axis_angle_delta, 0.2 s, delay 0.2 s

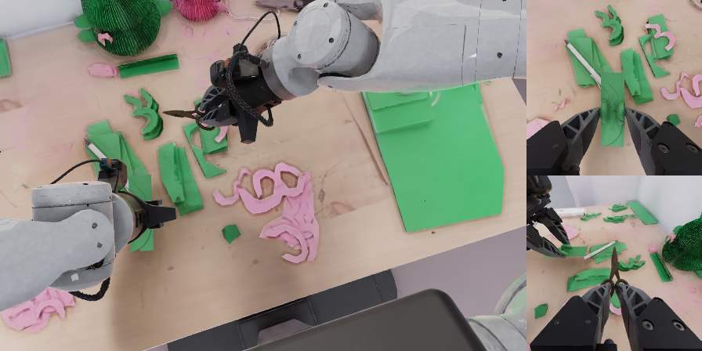R 405 18 108, 16 70 -69, 98 -22 0, 12. L 295 166 67, 26 -8 -96, -24 -97 1, 35. Camera 103 22 786, 26 -8 -96, -30 -95 0

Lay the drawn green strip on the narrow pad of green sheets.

right position: 0.0 0.0 0.0; gripper: 0.0
left position: 4.7 -3.3 1.6; rotation: -0.22 -0.70 -0.68 8.5; gripper: 3.0
